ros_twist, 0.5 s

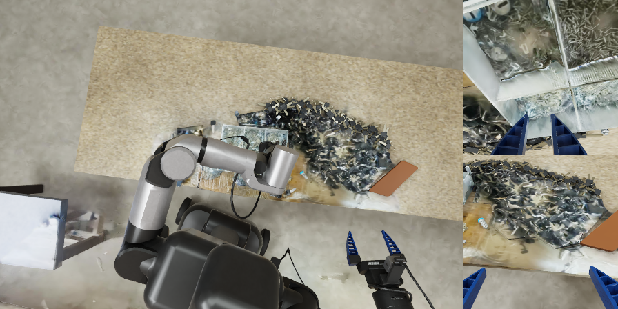R 240 -412 172, 76 31 -57, 37 -93 -2, 102. L 416 -55 78, 33 0 -94, 0 100 0, 21. Camera 271 57 1034, 7 3 -100, 35 -94 0

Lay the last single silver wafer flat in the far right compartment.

right_twist: {linear: {x: 0.000, y: 0.000, z: 0.000}, angular: {x: 0.00, y: 0.00, z: 0.00}}
right_gripper: {position: 0.102}
left_twist: {linear: {x: -0.023, y: 0.007, z: 0.054}, angular: {x: 0.00, y: -0.01, z: 0.00}}
left_gripper: {position: 0.030}
